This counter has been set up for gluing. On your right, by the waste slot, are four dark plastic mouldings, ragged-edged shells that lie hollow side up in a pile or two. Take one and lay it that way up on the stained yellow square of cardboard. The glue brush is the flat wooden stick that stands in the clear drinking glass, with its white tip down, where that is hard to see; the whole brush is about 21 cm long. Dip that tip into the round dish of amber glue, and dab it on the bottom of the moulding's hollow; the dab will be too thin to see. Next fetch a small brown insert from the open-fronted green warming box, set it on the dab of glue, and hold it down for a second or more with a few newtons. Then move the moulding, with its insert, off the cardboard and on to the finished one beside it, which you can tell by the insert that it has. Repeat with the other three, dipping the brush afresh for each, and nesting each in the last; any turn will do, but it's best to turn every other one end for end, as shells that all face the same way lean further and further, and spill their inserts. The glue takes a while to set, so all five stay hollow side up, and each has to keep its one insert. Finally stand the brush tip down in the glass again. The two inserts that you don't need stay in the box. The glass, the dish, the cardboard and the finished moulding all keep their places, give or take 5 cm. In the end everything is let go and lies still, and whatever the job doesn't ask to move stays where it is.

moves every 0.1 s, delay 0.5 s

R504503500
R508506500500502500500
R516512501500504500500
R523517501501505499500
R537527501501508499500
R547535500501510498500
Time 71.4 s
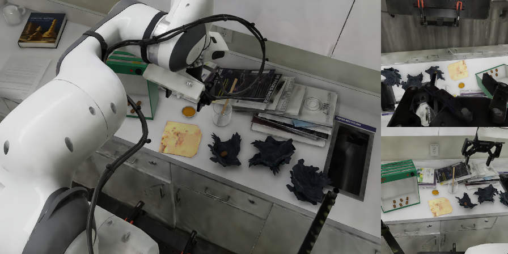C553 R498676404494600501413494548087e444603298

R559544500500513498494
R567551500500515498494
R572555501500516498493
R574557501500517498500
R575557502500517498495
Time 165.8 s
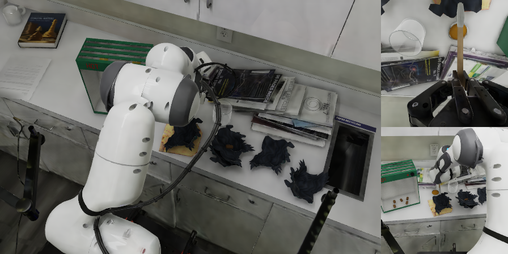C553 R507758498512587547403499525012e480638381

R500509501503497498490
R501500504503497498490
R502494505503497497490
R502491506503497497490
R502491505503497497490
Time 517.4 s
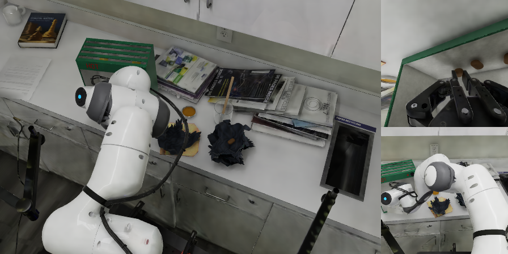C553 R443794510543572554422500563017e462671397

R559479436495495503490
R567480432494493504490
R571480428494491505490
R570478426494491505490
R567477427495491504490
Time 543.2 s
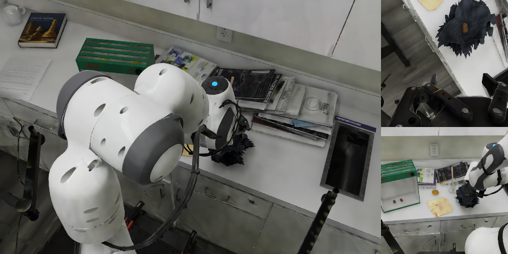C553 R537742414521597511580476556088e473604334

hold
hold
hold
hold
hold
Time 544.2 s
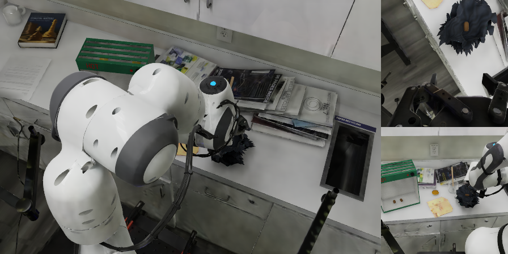C553 R536741412522597510579476556088e471604334

hold
hold
hold
hold
hold
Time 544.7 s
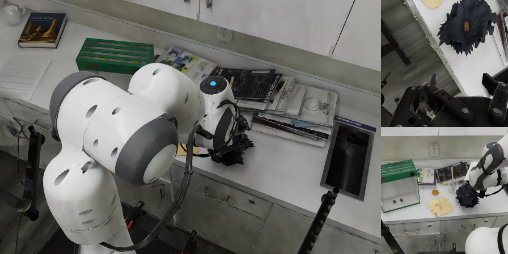C553 R536741412522597510579476556088e471604334

R501500501
R501499501
done
